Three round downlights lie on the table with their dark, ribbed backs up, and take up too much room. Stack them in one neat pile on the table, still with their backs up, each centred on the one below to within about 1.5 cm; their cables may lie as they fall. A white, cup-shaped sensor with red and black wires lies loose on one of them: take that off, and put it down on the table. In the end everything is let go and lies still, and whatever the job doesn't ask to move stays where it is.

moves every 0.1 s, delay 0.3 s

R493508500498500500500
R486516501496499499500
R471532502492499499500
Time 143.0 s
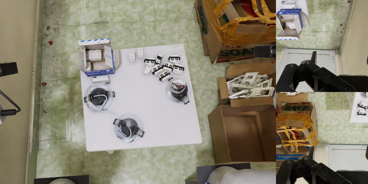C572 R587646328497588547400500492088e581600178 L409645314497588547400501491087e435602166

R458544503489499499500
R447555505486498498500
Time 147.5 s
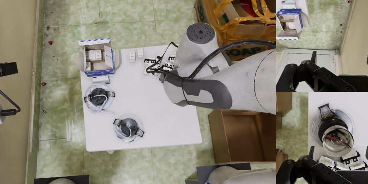C572 R538722333500600500401500484088e572576256 L409645314497588547400501491087e435602166

R500515502
R501508503
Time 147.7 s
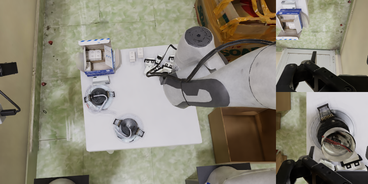C572 R538726333500600500401500483088e571577260 L409645314497588547400501491087e435602166

R502504503
R502501503500501500460
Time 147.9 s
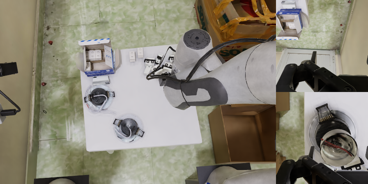C572 R537729333500600500401500483088e571578264 L409645314497588547400501491087e435602166

R503500502500501500460
R503500501500500499460
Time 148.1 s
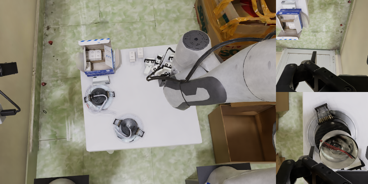C572 R537731333500600500401500483088e571578265 L409645314497588547400501491087e435602166

R503500501500500499460
R503500501500500500460
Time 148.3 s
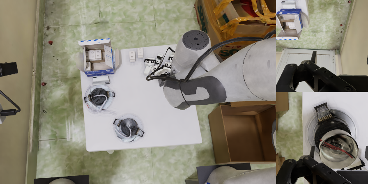C572 R537731333500600500401500484081e571579266 L409645314497588547400501491087e435602166

R503500501500500500460
R503500501500500500460
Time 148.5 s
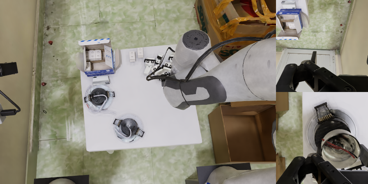C572 R537731333500600500401500484064e571579266 L409645314497588547400501491087e435602166

R503500501500500500460
R503500501
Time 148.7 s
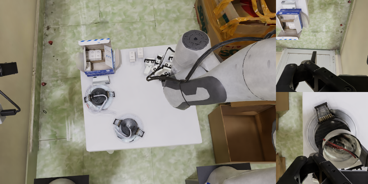C572 R537731333500600500401500484062e571579266 L409645314497588547400501491087e435602166

R503500501
R503500501
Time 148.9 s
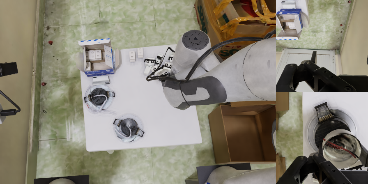C572 R537731333500600500401500484062e571579266 L409645314497588547400501491087e435602166

R502500500
R500489497
R497478493
R474476482
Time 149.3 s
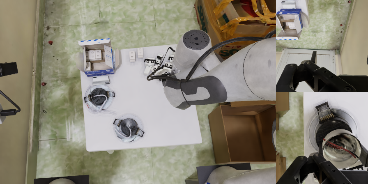C572 R538731334500600500401500484062e571579266 L409645314497588547400501491087e435602166

R452476471
R435486461
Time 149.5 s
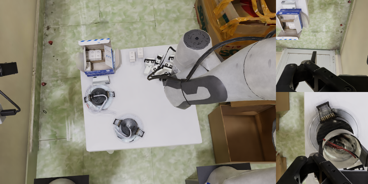C572 R538731334500600500401500485062e571578265 L409645314497588547400501491087e435602166

R429496457
R441510463
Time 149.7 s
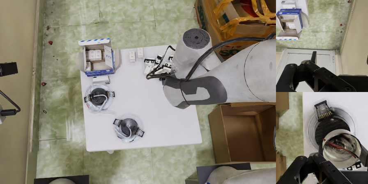C572 R535729333499600501401500484062e570578264 L409645314497588547400501491087e435602166

R456521472
R474527485
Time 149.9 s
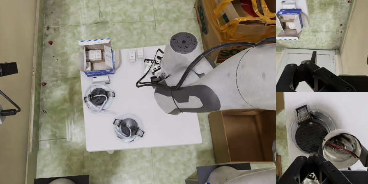C572 R525727329499600501402499483062e568577261 L409645314497588547400501491087e435602166

R484529494
R491521499
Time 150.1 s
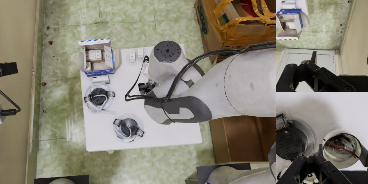C572 R515728323499600501402499483062e566578262 L409645314497588547400501491087e435602166

R495513501
R496505501
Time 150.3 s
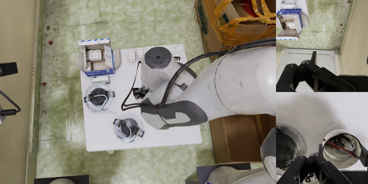C572 R511731320500600501402500483062e564579265 L409645314497588547400501491087e435602166

R496500500
R496498500
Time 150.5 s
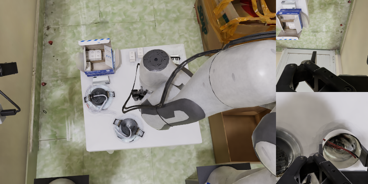C572 R511735320500600500401500483062e563581269 L409645314497588547400501491087e435602166

R497498499
R498499499
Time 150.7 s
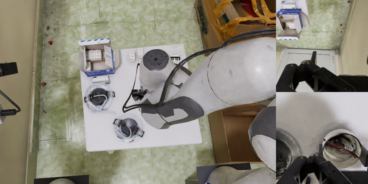C572 R511736321499600499401499483062e563582270 L409645314497588547400501491087e435602166

hold
hold
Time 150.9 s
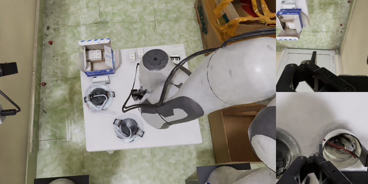C572 R510736321499600499401499483062e563582270 L409645314497588547400501491087e435602166

hold
R499503499
